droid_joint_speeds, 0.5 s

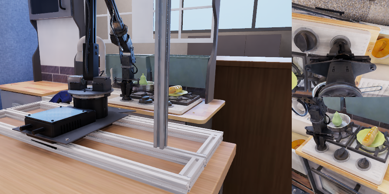R joints 15 6 39 2 43 3, 248 70 27, 2 1 -100, -17 99 0, 8. Camera -412 -408 191, 84 50 -21, 52 -86 0

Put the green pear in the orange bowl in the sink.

[0.00, -0.03, 0.02, 0.02, 0.05, -0.04, 0.51]
